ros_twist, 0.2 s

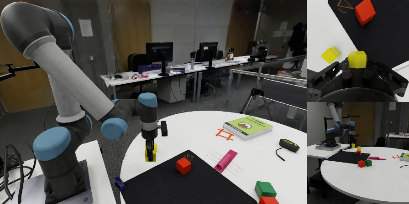R 365 -57 84, 0 0 -100, -48 -88 0, 47. Camera 117 -572 588, 43 82 -38, 88 -48 -3

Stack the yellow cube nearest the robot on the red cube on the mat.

twist: {linear: {x: 0.207, y: -0.159, z: 0.045}, angular: {x: 0.00, y: 0.00, z: 1.01}}
gripper: {position: 0.007}
